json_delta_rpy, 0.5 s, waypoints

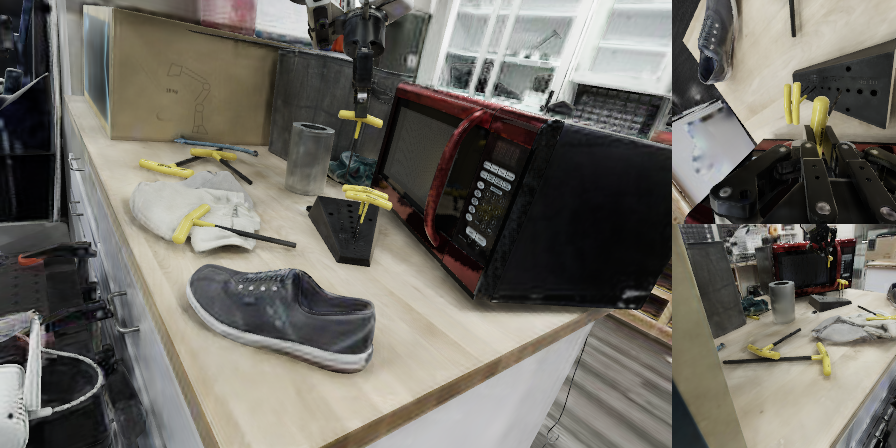R 619 -105 228, -19 -45 -87, 59 65 -47, 14. Camera 147 -654 305, 60 71 -38, 80 -58 18

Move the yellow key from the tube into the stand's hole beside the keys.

{"arm": {"position": {"x": -9.7, "y": -53.3, "z": -53.2}, "rotation": {"roll": -1.8, "pitch": -1.5, "yaw": -0.3}, "grip": 0.00}}
